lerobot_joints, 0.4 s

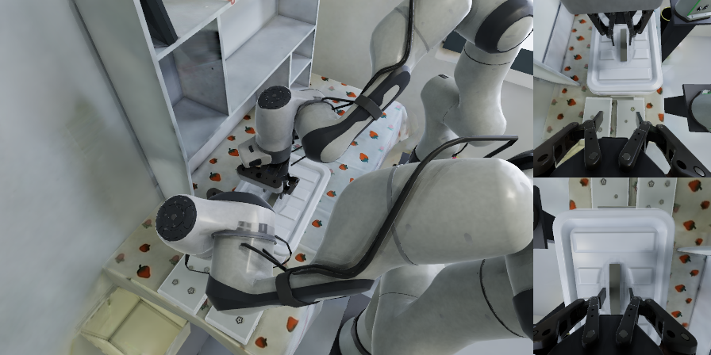R joints 52 8 -8 -124 0 131 -47, 390 82 191, 1 -1 -100, 100 3 1, 50. L joints 5 -23 7 -151 -19 123 112, 388 309 242, 0 -34 -94, -100 0 0, 69. Camera 153 578 989, 28 -53 -80, -89 -46 0
{"right_j1.pos": 51.8, "right_j2.pos": 7.8, "right_j3.pos": -7.5, "right_j4.pos": -124.1, "right_j5.pos": -0.3, "right_j6.pos": 131.0, "right_j7.pos": -46.8, "right_grip.pos": 57, "left_j1.pos": 4.6, "left_j2.pos": -22.7, "left_j3.pos": 7.1, "left_j4.pos": -150.5, "left_j5.pos": -19.3, "left_j6.pos": 123.1, "left_j7.pos": 112.2, "left_grip.pos": 79}

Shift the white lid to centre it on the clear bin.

{"right_j1.pos": 51.5, "right_j2.pos": 8.0, "right_j3.pos": -7.3, "right_j4.pos": -125.7, "right_j5.pos": 0.8, "right_j6.pos": 133.1, "right_j7.pos": -47.1, "right_grip.pos": 45, "left_j1.pos": 4.6, "left_j2.pos": -22.7, "left_j3.pos": 7.1, "left_j4.pos": -150.5, "left_j5.pos": -19.3, "left_j6.pos": 123.1, "left_j7.pos": 112.2, "left_grip.pos": 80}
